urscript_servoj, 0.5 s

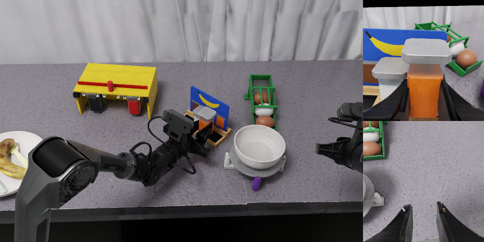R joints -25 45 -50 15 54 -18, 232 -351 186, 73 -14 -66, -18 -98 0, 23. L joints -40 114 -59 1 -45 -1, 410 -61 71, 76 -65 -9, -65 -76 0, 32. Camera -251 0 726, 72 0 -69, 0 -100 0
servoj([-0.4429, 0.7780, -0.8754, 0.2578, 0.9411, -0.3137]) # right
rq_move(195) # right
servoj([-0.7065, 1.9855, -1.0216, 0.0102, -0.7933, -0.0161]) # left
rq_move(173) # left

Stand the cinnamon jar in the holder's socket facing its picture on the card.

rq_move(194) # right
servoj([-0.7230, 2.0677, -1.1128, 0.0232, -0.7784, -0.0176]) # left
rq_move(255) # left
